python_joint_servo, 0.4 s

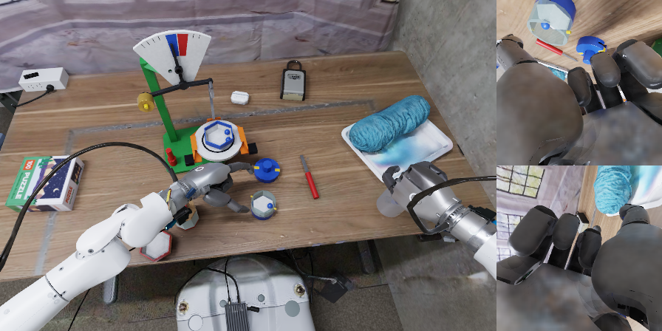R joints -129 -41 49 -137 -109 11 -13, 370 -411 190, 73 -49 -47, -64 -73 -23, 36, tips -46 -141 237, -44 -187 237, -14 -136 142, 7 -136 145, 23 -142 130. L joints 46 55 45 -121 12 6 -7, 416 -36 104, -15 -65 -75, 97 -23 0, 92, tips -48 114 231, -50 222 232, -12 139 144, 10 141 147, 28 145 133. Camera 98 -4 788, 50 -7 -86, -13 -99 0
right.servo_j([-2.258, -0.715, 0.862, -2.384, -1.908, 0.198, -0.223])
right.gripper.move(0.036)
right.move_thumb(-0.046, -0.141, 0.237)
right.move_index(-0.044, -0.187, 0.237)
right.move_middle(-0.014, -0.136, 0.142)
right.move_ring(0.007, -0.136, 0.145)
right.move_little(0.023, -0.142, 0.130)
left.servo_j([0.808, 0.952, 0.787, -2.116, 0.203, 0.113, -0.128])
left.gripper.move(0.092)
left.move_thumb(-0.048, 0.114, 0.231)
left.move_index(-0.050, 0.222, 0.232)
left.move_middle(-0.012, 0.139, 0.144)
left.move_ring(0.010, 0.141, 0.147)
left.move_little(0.028, 0.145, 0.133)

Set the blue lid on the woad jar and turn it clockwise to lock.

right.servo_j([-2.134, -0.744, 0.808, -2.490, -1.571, 0.244, 0.088])
right.gripper.move(0.038)
left.gripper.move(0.094)
